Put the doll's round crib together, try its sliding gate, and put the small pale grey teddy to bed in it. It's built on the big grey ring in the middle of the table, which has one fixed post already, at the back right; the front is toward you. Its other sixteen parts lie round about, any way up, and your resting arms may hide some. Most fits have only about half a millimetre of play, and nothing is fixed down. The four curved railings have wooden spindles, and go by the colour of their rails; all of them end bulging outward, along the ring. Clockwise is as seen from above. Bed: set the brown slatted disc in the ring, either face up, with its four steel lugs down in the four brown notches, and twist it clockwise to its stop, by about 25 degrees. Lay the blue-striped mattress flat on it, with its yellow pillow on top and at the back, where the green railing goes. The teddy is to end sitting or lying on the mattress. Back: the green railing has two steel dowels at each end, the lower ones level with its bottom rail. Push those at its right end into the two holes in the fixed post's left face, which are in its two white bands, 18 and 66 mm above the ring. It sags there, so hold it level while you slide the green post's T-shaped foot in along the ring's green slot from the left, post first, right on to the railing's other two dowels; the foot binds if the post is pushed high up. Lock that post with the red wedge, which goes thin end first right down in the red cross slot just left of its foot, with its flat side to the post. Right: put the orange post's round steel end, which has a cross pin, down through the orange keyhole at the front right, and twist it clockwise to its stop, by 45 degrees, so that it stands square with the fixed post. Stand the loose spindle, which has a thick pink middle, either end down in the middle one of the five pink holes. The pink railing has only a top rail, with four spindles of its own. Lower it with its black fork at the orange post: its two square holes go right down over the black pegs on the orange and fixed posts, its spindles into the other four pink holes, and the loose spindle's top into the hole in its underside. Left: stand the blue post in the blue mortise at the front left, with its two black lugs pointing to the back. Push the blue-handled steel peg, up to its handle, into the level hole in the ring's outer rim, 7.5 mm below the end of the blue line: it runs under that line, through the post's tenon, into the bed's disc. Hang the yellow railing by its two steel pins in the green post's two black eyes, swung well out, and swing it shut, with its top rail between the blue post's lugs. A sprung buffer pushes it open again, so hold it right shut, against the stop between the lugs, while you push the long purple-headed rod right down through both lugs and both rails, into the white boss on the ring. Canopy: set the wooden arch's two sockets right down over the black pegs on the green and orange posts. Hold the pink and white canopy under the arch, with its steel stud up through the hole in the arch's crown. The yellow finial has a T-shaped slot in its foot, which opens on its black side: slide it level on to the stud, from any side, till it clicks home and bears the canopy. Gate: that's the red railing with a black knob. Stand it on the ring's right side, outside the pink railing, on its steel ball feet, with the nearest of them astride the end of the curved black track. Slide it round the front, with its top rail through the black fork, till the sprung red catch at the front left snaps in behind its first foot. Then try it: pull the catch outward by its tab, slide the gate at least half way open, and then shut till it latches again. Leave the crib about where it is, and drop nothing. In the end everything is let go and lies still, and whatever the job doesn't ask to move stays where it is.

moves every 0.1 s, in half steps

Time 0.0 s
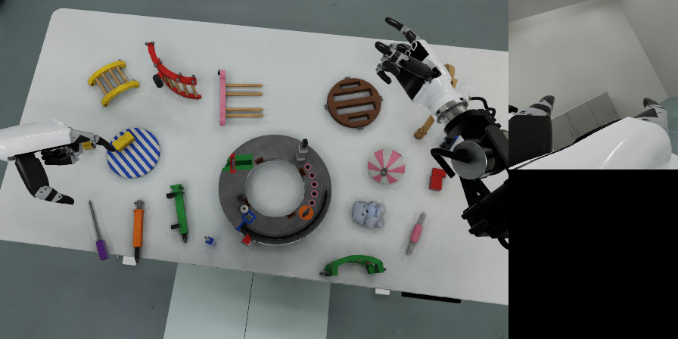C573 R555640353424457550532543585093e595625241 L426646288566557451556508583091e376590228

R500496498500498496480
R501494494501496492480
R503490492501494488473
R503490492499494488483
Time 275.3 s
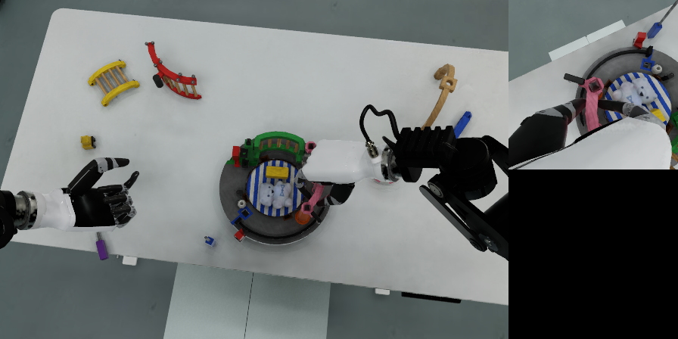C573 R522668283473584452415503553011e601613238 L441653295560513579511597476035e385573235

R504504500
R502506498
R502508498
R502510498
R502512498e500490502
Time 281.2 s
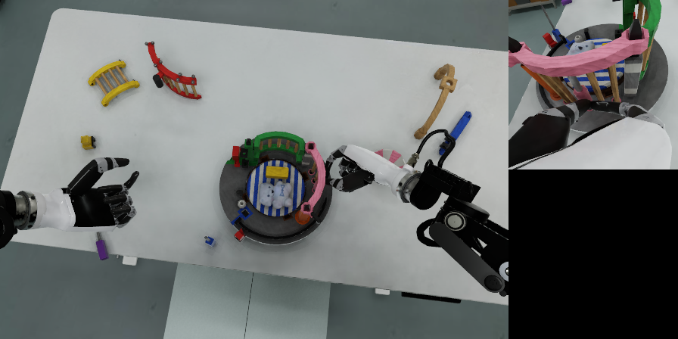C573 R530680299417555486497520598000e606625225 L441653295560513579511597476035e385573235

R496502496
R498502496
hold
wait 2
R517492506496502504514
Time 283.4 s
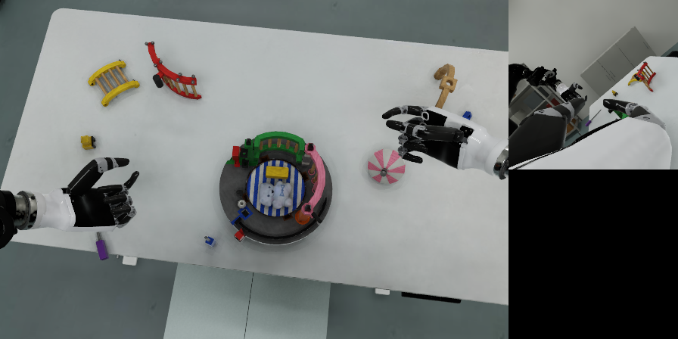C573 R552637313405485527511566574022e613612217 L441653295560513579511597476035e385573235

R530440519484522526507
R530438517486520525508
R528438517486520525507e505464491
R519460512493514515505e503468494
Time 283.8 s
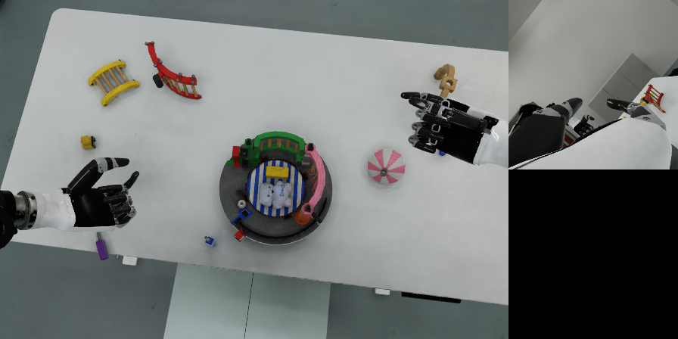C573 R557627316414472542507576565028e614608216 L441653295560513579511597476035e385573235

R513484507
R502496502
R502496502
R502496502
R502496502
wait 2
Re500500502
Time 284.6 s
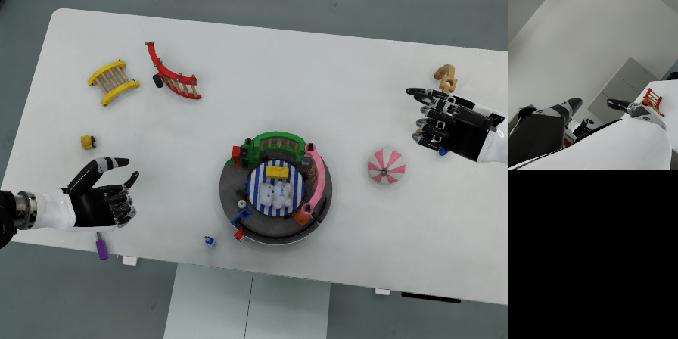C573 R558626317414472543508575565029e614606215 L441653295560513579511597476035e385573235

R501496506497502506500e498504504
R499492512494506517500e499508506
R498492516492508525500e497514508
R498494522489510531500e495520511
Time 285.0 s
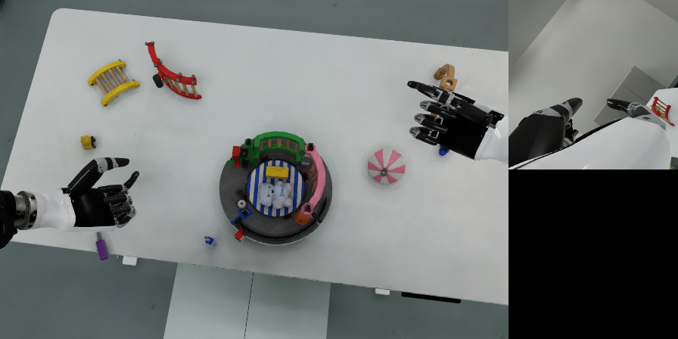C573 R559624320421463549501579561029e614608216 L441653295560513579511597476035e385573235

R503494528486512538500e493526513
R507496531482516544500e493530513
R514500537479518550500e491532513
R520508538477520554500e489536513
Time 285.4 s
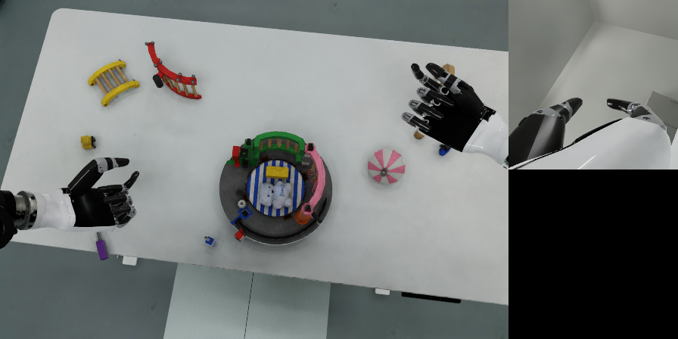C573 R562623326443447563480583552029e612614219 L441653295560513579511597476035e385573235

R528516541475522557500e489540511
R534526541472522559500e487542509
R540538538470522561500e485544510
R546550536468522563500e484546506
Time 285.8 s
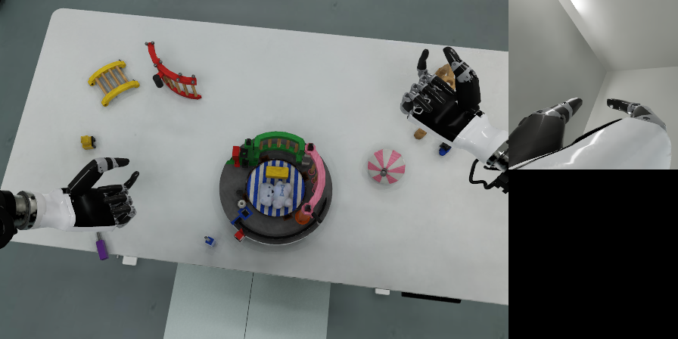C573 R569627333475444579456579543029e610620220 L441653295560513579511597476035e385573235

R549562531466524566500e482548504
R549572527464524566500e482548500
R546584520464522564500e480548498
R544590514466522564500e480546496
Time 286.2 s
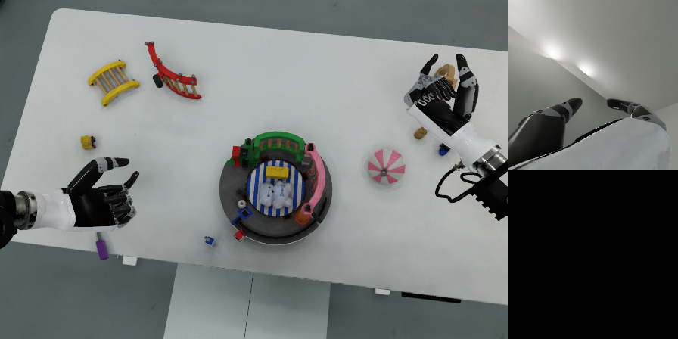C573 R581644339517466593426558535029e607630220 L441653295560513579511597476035e385573235

R541594506468520563500e479544494
R534596499470520559500e479542492
R531594493471518557500e479540490
R523592490475516553500e479536490
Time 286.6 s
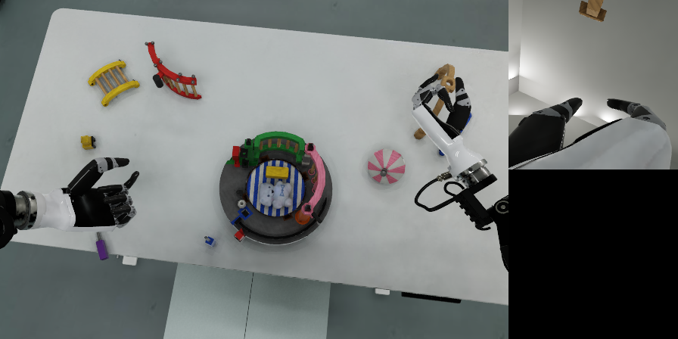C573 R588662338538498592412530537029e603638219 L441653295560513579511597476035e385573235

R521584486479516548500e481534490
R513576485480514542500e483530490
R511566485483512536500e485524489
R507554485487510529500e487520491
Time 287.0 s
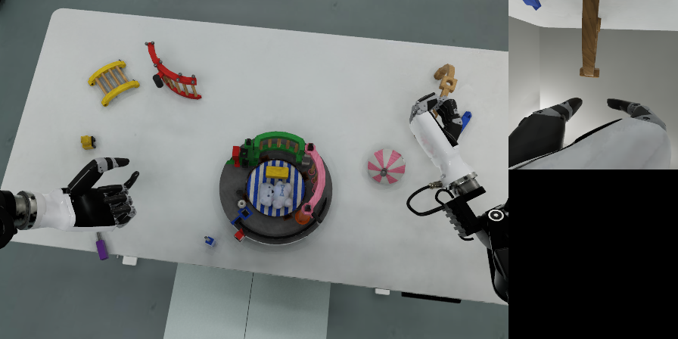C573 R590676335544521587410509543029e600643217 L441653295560513579511597476035e385573235

R505540487492508521500e489514493
R501524494495504513500e494510497
R498510498499500506500e496504498
R498504498
